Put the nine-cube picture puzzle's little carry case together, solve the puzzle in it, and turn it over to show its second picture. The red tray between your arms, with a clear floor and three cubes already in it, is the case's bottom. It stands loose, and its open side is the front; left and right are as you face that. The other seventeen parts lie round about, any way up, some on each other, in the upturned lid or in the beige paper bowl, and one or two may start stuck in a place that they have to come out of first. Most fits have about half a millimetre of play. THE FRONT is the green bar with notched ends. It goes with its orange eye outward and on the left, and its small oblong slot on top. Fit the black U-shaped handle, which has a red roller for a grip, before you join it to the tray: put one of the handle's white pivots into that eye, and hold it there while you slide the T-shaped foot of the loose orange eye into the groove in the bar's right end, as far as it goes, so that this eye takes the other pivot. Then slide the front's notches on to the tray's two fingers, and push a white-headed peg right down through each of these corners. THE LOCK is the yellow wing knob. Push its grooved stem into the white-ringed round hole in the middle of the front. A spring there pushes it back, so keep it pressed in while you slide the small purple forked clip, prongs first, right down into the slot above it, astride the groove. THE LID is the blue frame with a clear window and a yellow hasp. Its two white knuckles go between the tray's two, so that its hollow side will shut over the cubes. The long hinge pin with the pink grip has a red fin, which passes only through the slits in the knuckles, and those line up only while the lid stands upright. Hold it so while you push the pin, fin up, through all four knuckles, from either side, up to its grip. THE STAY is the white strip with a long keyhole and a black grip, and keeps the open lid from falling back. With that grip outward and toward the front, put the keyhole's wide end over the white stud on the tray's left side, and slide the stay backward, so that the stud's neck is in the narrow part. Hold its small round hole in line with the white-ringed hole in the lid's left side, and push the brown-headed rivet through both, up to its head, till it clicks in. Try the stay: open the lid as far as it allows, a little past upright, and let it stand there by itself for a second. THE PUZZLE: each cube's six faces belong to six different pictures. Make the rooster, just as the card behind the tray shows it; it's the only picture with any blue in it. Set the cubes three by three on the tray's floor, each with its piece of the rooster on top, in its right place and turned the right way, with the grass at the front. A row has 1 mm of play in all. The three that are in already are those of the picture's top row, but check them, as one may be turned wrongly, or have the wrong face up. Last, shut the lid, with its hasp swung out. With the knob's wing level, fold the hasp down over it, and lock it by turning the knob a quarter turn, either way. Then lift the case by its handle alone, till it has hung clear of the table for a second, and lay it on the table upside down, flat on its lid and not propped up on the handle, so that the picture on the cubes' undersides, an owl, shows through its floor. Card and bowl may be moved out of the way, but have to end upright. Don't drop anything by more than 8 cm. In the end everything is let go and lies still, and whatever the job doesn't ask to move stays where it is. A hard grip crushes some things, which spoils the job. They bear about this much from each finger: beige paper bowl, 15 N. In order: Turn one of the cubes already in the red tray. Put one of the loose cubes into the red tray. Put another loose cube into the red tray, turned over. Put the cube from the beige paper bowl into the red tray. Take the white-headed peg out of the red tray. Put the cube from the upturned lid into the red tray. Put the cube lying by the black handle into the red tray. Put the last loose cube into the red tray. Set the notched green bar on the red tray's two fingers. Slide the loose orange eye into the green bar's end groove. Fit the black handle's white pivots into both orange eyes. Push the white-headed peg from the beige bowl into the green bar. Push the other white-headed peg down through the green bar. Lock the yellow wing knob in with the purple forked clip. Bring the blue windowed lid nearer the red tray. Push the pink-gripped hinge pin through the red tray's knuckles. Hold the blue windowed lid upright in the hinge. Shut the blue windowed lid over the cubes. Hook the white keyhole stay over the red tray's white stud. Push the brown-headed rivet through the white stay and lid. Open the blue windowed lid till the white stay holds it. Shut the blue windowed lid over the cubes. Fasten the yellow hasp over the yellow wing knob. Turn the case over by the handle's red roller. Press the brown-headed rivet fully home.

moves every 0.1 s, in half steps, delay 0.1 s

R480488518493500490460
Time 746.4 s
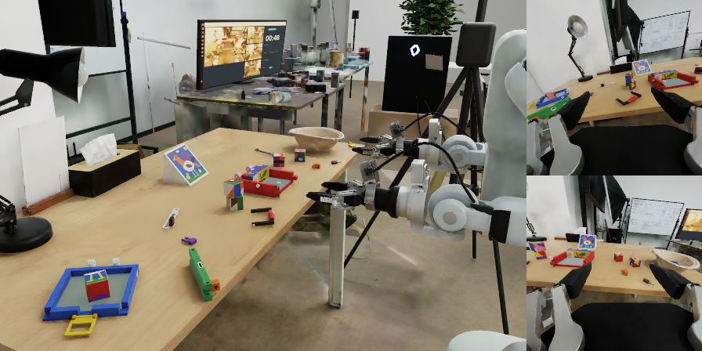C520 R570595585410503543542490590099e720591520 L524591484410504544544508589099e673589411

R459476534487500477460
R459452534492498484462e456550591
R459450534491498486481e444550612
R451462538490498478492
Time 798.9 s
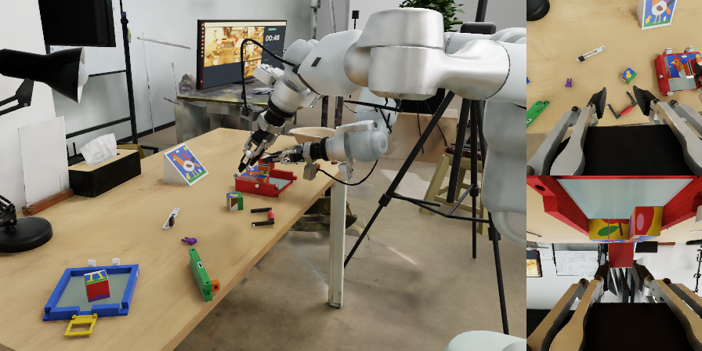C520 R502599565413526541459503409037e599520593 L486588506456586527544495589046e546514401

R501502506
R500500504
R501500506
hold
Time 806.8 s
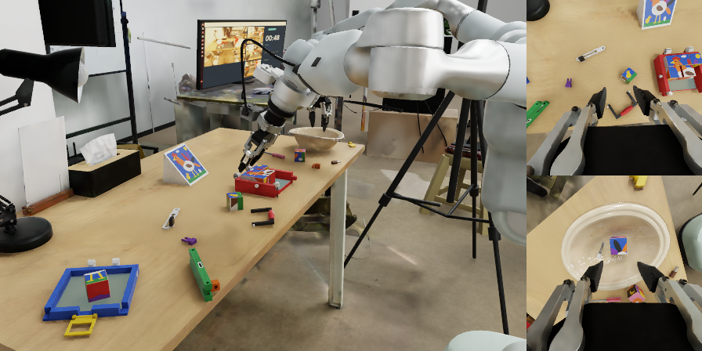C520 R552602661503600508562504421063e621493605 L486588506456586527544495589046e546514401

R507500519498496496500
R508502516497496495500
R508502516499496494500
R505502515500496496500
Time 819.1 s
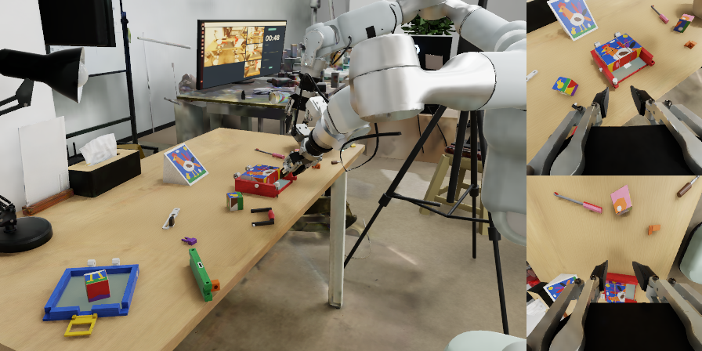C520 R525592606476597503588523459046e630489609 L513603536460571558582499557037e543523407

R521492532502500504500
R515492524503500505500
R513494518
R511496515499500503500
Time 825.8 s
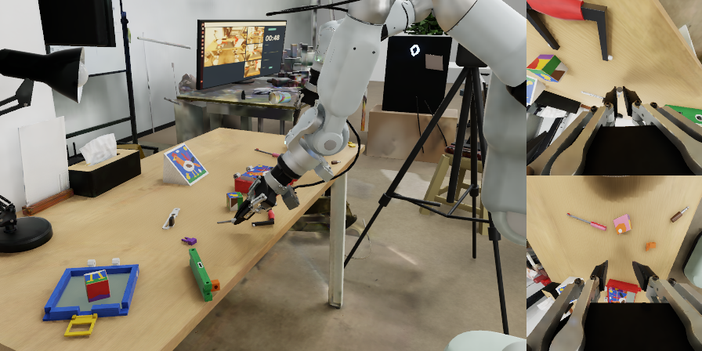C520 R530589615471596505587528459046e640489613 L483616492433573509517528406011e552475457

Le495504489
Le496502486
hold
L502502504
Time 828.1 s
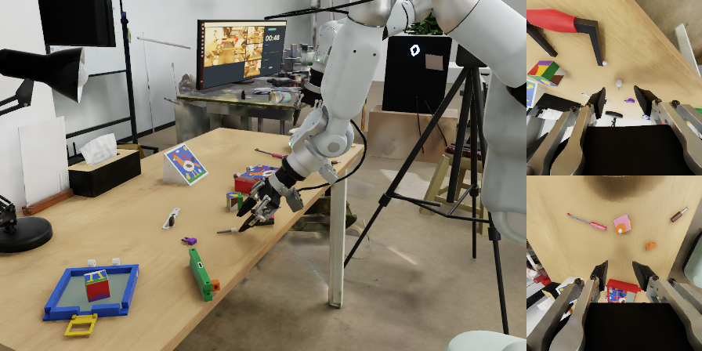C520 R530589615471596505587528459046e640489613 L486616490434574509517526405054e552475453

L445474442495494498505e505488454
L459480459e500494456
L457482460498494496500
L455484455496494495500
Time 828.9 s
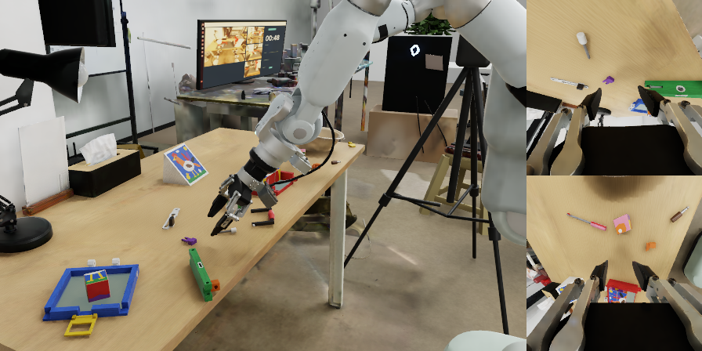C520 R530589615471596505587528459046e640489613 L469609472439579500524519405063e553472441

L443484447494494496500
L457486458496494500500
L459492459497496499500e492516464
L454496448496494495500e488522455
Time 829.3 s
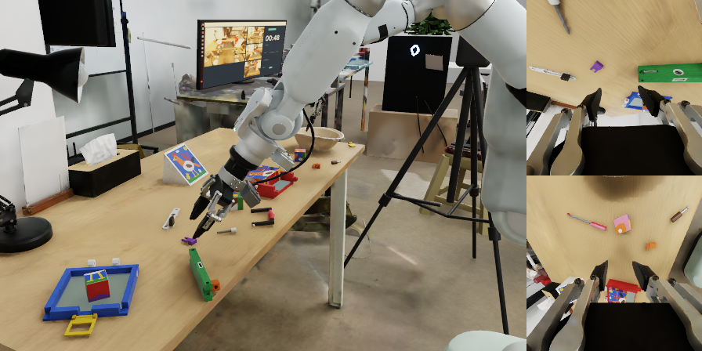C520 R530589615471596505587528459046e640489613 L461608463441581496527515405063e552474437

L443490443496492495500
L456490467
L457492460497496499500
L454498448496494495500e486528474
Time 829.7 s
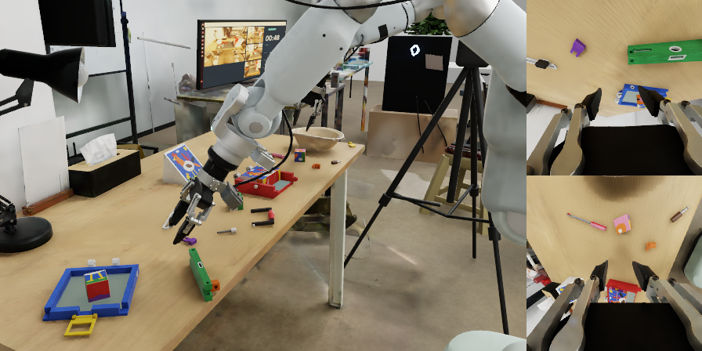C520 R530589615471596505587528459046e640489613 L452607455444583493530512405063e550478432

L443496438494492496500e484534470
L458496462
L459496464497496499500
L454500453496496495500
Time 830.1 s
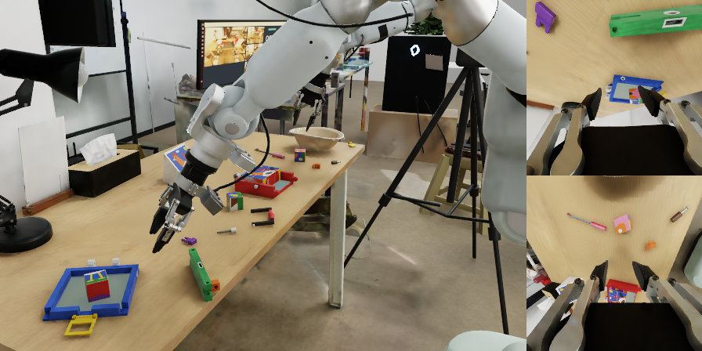C520 R530589615471596505587528459046e640489613 L444606446447584489533508406063e547483429

L445500444494494496500
L458498456495494498500e484534490
L465500463e488532488
L468502473499496498500
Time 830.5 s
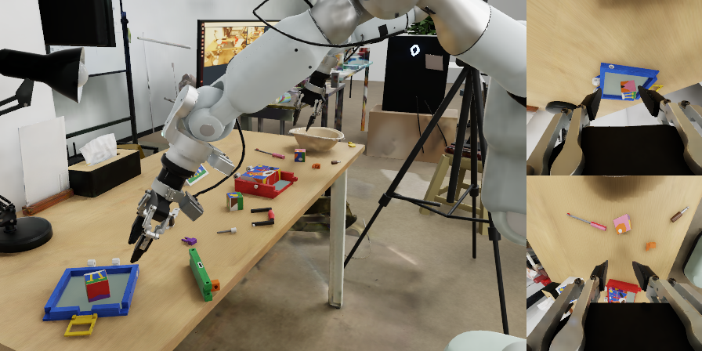C520 R530589615471596505587528459046e640489613 L436607437449585484536504407063e544489429

L470502472
L474500477497498499500
L481500482
L484500485499498498500
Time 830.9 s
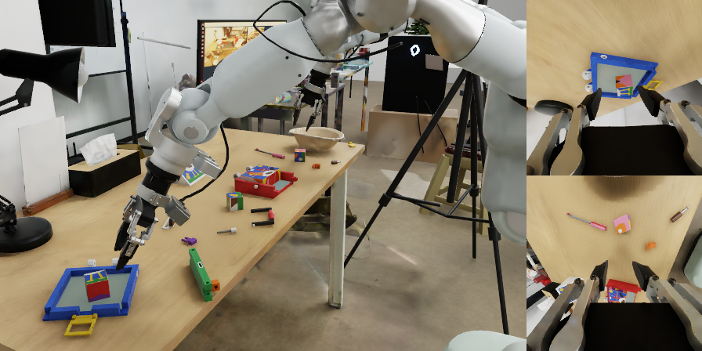C520 R530589615471596505587528459046e640489613 L431608432451585482537502407063e542493429

L486500489
L485500487
L488500488498498501500
L489502490
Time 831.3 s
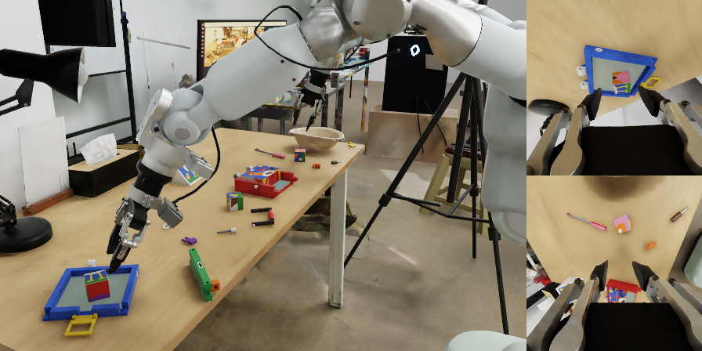C520 R530589615471596505587528459046e640489613 L429608430452586482538502408063e541496430

L492500493
L497500497
hold
hold
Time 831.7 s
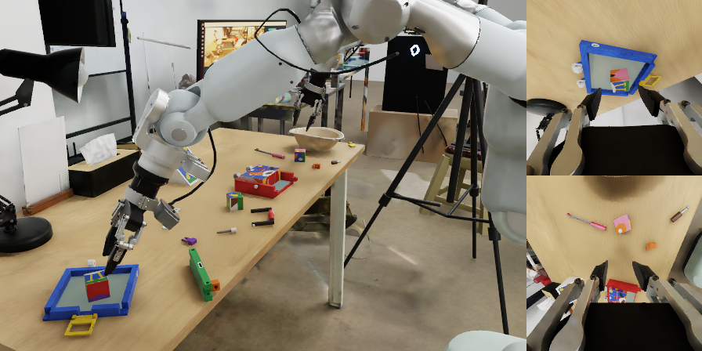C520 R530589615471596505587528459046e640489613 L428608429452585481539501408063e540499431

hold
L489526494500492500500
L480552485500486500500
L480550485497490499500
L481532487
L485510496501500502464
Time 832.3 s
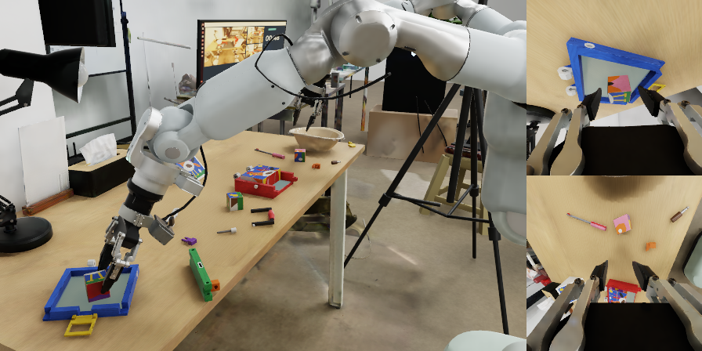C520 R530589615471596505587528459046e640489613 L424617427454586477545501411063e538506433

L495502498501500502464
L499498498500500500474
L499498498500500500490
L499498498500500500490
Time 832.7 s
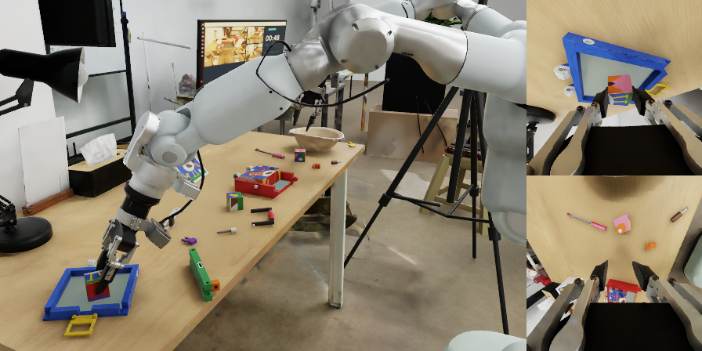C520 R530589615471596505587528459046e640489613 L424617427453586478544501410038e537508433

L499498498500500500490
L500474500
L503450501
L525438521500506500490
L554442541500512500490
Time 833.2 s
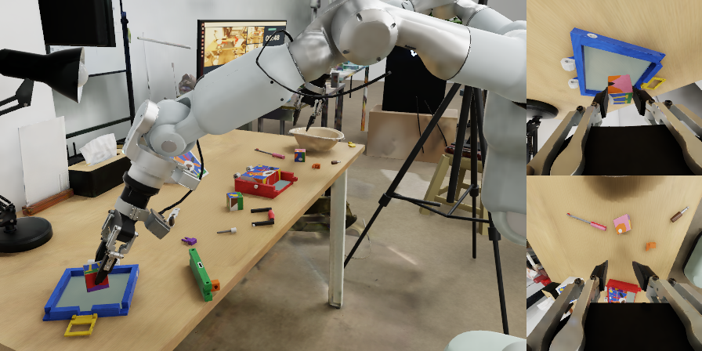C520 R530589615471596505587528459046e640489613 L425609428452585478543501410038e540501431

L565464551501514497490e534422464
L567480551501514497490e531442466
L565488550503512497490
L540492534501508497490
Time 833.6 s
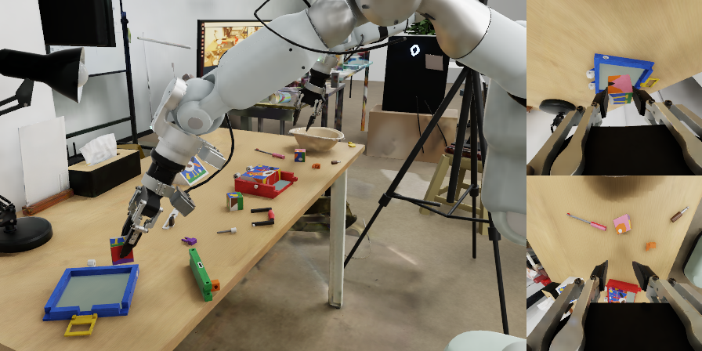C520 R530589615471596505587528459046e640489613 L437603438451586483534501406038e545488426

L538496529499506498490
L550498537500508500490
L560496549500510500490
L542500529499506498490
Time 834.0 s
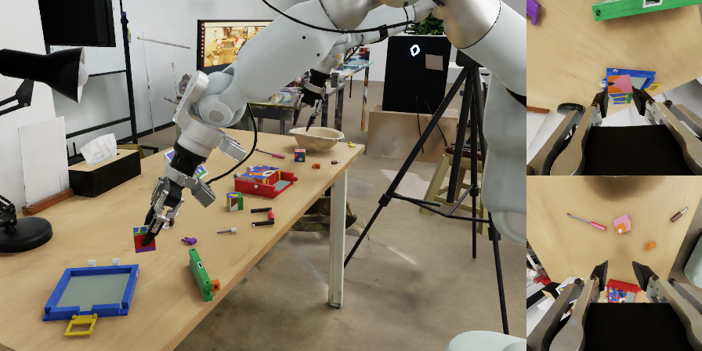C520 R530589615471596505587528459046e640489613 L446602445450586486530502405038e548482425

L541504527499506498490e510486489
L549502535500508500490e513484485
L563506550501510497490
L541504532499506498490
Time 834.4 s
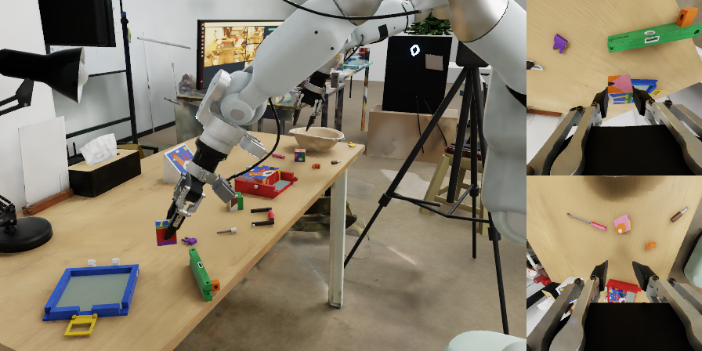C520 R530589615471596505587528459046e640489613 L454602450450586488526501403038e551479423

L538506531500508500490
L546508538500508500490
L562512549501510497490
L539508533500506500490
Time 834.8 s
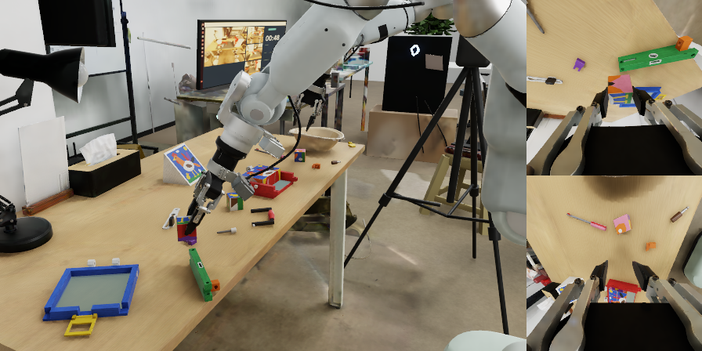C520 R530589615471596505587528459046e640489613 L464604459450586491520501402038e553476423

L538512529500508500490
L548518537500510500490
L556522545500510500490
L537516532500508500490e497504497
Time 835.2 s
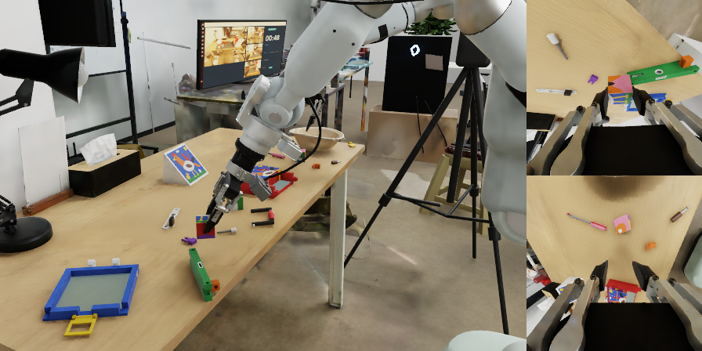C520 R530589615471596505587528459046e640489613 L472607465448585493515501401038e553475424

L529518524499508498490e496508495
L528520518
L529520520499506498490
L523516516
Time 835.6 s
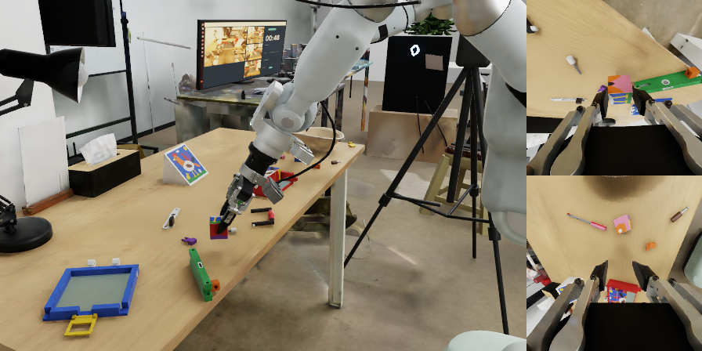C520 R530589615471596505587528459046e640489613 L478610469449586495511501401038e553476425

L517514514500504500490
L515510513
L514510511500504500490
L513508509
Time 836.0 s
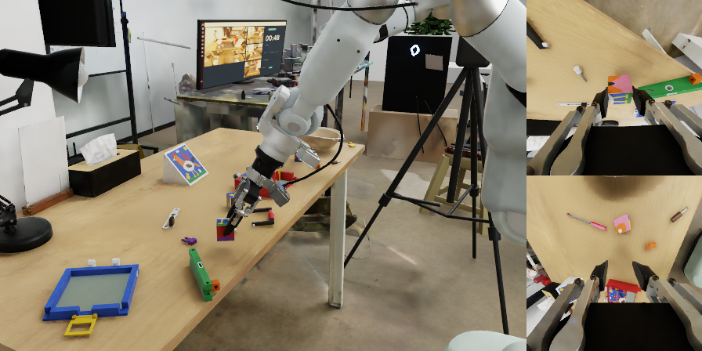C520 R530589615471596505587528459046e640489613 L480612472448585497508501400038e552476426

L515510509
L513510509500504500490
L510506507
L505504502
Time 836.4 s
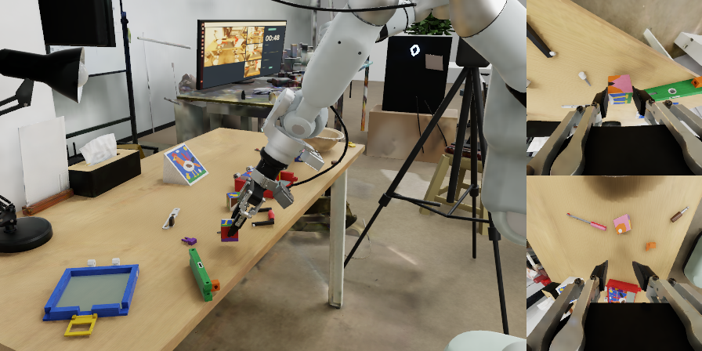C520 R530589615471596505587528459046e640489613 L482613473448585498506501400038e552477427

hold
hold
L500510500
L500520500
L500526500
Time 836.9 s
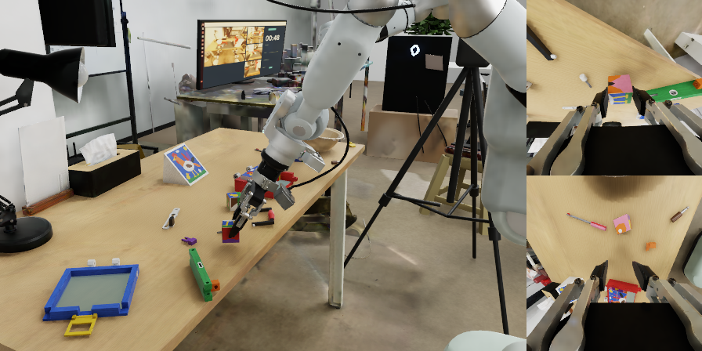C520 R530589615471596505587528459046e640489613 L483615473448586498506501400038e551478427

L500524500
L501514502500500500515
L498504501500500500515
L497500503500500500512
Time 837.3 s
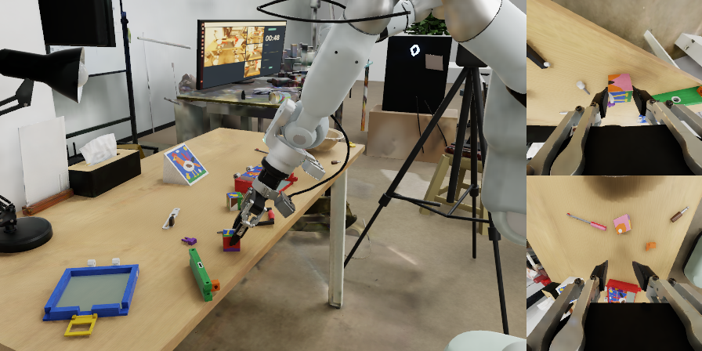C520 R530589615471596505587528459046e640489613 L483618473448586498507501400048e549479428

hold
hold
hold
hold
L513476500502498499512
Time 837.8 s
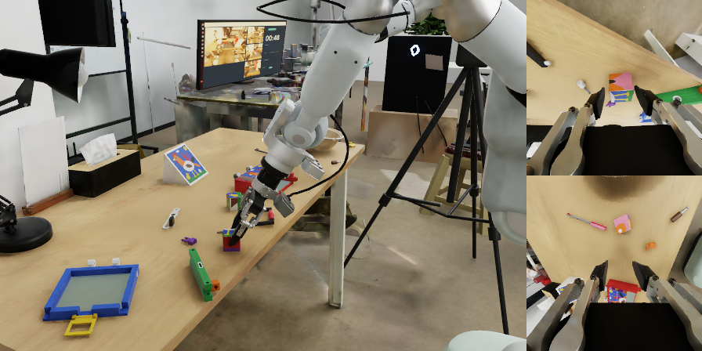C520 R530589615471596505587528459046e640489613 L483618473448586498506501400051e550479427

L529452500505494497512
L519460498515486495509
L507482497525478493500
L499494494526474490500
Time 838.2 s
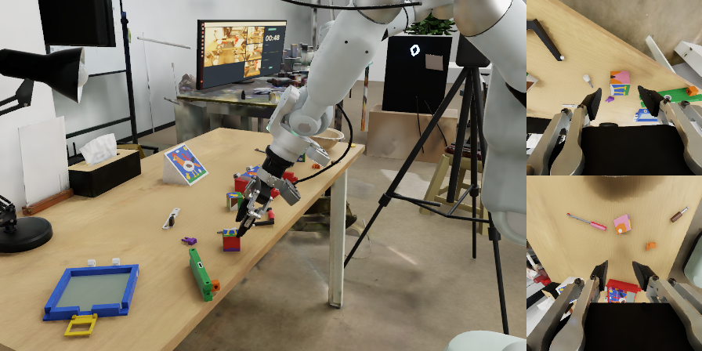C520 R530589615471596505587528459046e640489613 L486612473452588501517511402063e553477420

L494492496526474490500
L490492498526474490500e507526439
L492494497526474490500e508530441
L492494497525474488500
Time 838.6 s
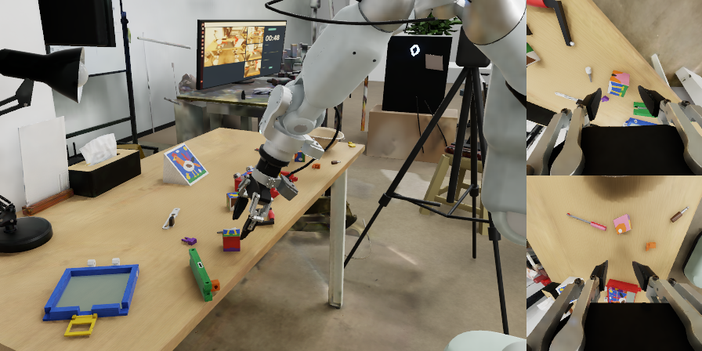C520 R530589615471596505587528459046e640489613 L485611472458590510536526411063e555481409

L494496496523474487500
L491494495523472487500
L493496494523474487500
L494498492522474485500
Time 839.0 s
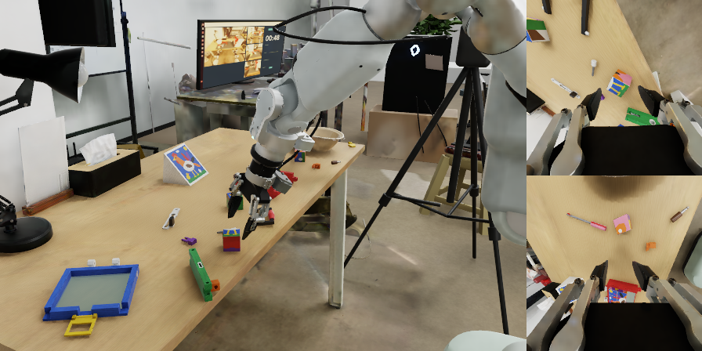C520 R530589615471596505587528459046e640489613 L484609472465592518555536425063e557486400

L494498492521472484500
L492496493521472484500
L493498494518472483500
L494498492518474481500
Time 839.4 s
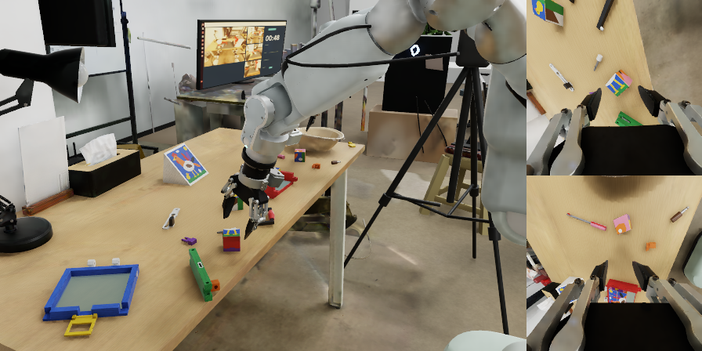C520 R530589615471596505587528459046e640489613 L483609471473593526574537444063e558491395

L492498493518474483500e504532474
L491498491518472481500e504534474
L495500494517472479500
L490498493517472479500
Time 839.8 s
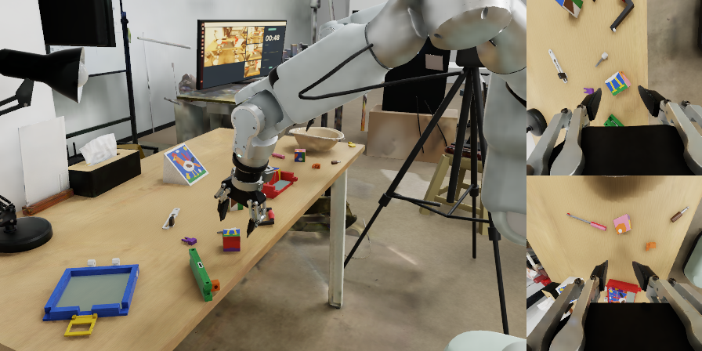C520 R530589615471596505587528459046e640489613 L482608470481592534588531464063e558497391

L493500490515472480500
L492498488514472478500
L493498490513474476500
L491500489511474477500
